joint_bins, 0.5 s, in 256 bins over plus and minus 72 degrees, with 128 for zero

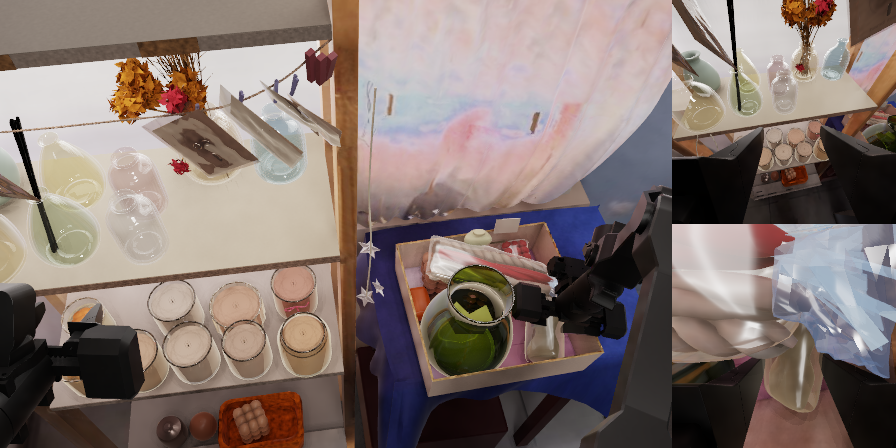R joints -32 172 93 -10 -10 -16, 346 -414 -314, 10 13 -99, -26 -95 -16, 50. L joints 17 24 23 -32 23 14, 224 230 150, 85 -14 -51, -16 -99 0, 52. Camera -51 -2 649, 57 -5 -82, -12 -99 -2

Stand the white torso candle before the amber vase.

127 133 135 123 124 122 133 128 128 128 128 128 128 154
